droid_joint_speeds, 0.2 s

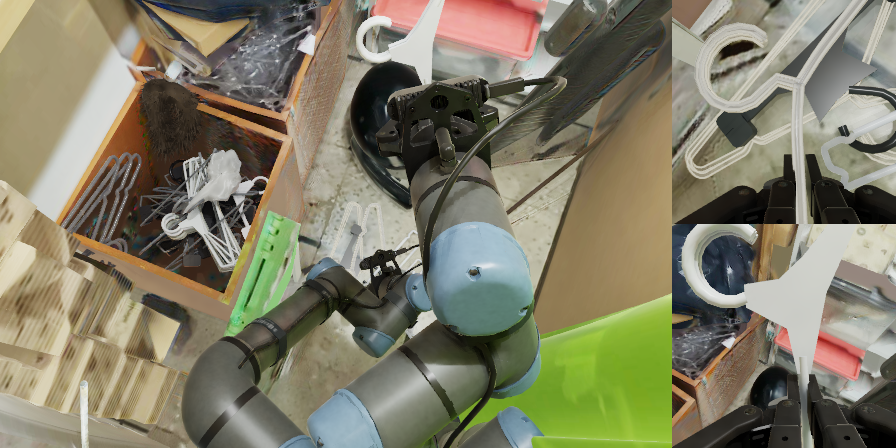R joints -34 -90 -25 -102 60 5, 452 -4 881, 80 30 -52, 46 -86 21, 7. L joints -112 -98 -123 -55 115 -66, 389 20 70, 6 42 -91, 68 -68 -28, 9. Camera 87 -28 1445, 31 12 -94, 36 -93 0

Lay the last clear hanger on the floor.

[0.00, 0.00, 0.00, 0.00, 0.00, 0.00, 1.00, -0.01, 0.00, 0.01, 0.00, 0.01, -0.02, 1.00]
